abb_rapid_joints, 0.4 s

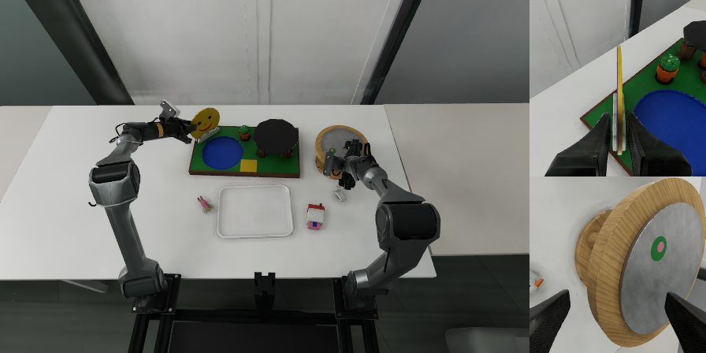R joints 2 95 -51 -20 16 -61, 401 -309 105, 59 -10 -80, 79 -14 59, 99. L joints 12 128 -94 -76 52 103, 556 248 125, 59 -63 -50, -73 -68 0, 17. Camera -137 -21 907, 52 0 -86, 0 -100 0
T_ROB_R: MoveAbsJ [2.3,95.2,-51.4,-19.5,16.5,-61.4], vmax, fine, tool0;
T_ROB_R: g_MoveTo 98.9;
T_ROB_L: MoveAbsJ [12.5,128.2,-93.6,-76.2,52.2,102.7], vmax, fine, tool0;
T_ROB_L: g_MoveTo 16.7;

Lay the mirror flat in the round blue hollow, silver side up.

T_ROB_R: MoveAbsJ [2.1,100.3,-51.7,-29.4,11.1,-51.4], vmax, fine, tool0;
T_ROB_R: g_MoveTo 99.3;
T_ROB_L: MoveAbsJ [12.7,118.6,-87.9,-69.6,51.1,101.4], vmax, fine, tool0;
T_ROB_L: g_MoveTo 29.7;
